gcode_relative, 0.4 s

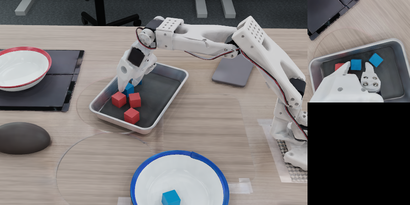R 298 -143 24, 36 -17 -92, -61 -78 -10, 26. Camera 233 410 465, 2 -75 -66, -100 -3 0

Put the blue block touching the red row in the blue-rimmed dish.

G91 G1 X-1.0 Y-2.1 Z0.8 A0.0 B0.0 C0.0 S0.0
